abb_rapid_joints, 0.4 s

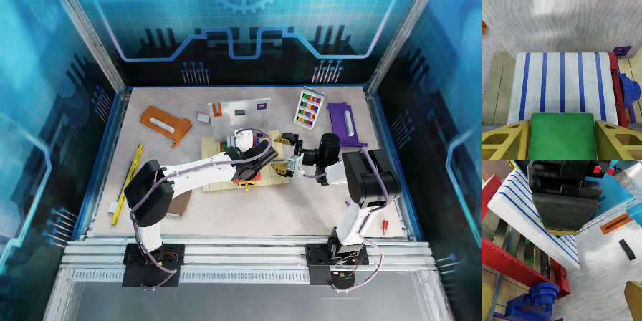R joints 6 104 32 59 -72 -69, 321 -110 135, 20 98 -7, 54 -5 84, 92. L joints -57 107 79 -38 -44 -51, 327 13 137, 74 13 -66, 10 -99 -9, 44. Camera -152 -7 942, 48 2 -88, 0 -100 -2
T_ROB_R: MoveAbsJ [5.8,104.5,31.8,59.4,-72.1,-69.2], vmax, fine, tool0;
T_ROB_R: g_MoveTo 91.6;
T_ROB_L: MoveAbsJ [-56.8,106.7,79.0,-38.4,-43.6,-50.9], vmax, fine, tool0;
T_ROB_L: g_MoveTo 43.6;

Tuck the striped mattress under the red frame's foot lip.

T_ROB_R: g_MoveTo 92.5;
T_ROB_L: MoveAbsJ [-56.9,106.3,79.0,-33.5,-43.9,-51.6], vmax, fine, tool0;
T_ROB_L: g_MoveTo 0.0;
